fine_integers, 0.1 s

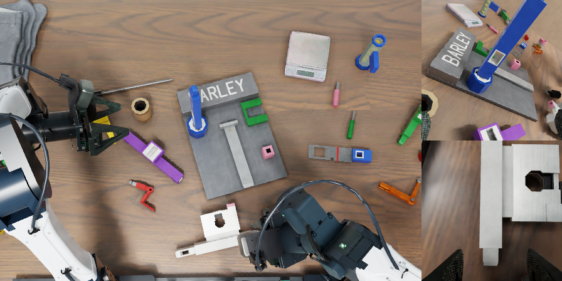R 111 -62 60, 10 55 -83, 94 23 26, 47. L 340 226 140, 23 -94 -26, -80 -33 50, 90. Camera 22 38 925, 33 0 -95, 0 -100 0
11057,-6208,6024,-16303,-22539,-7660,4732,33995,22578,13988,17759,-7401,8731,8997

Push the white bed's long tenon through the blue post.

11157,-5557,4097,-16707,-22429,-7437,4790,33996,22575,13983,17758,-7393,8725,9100
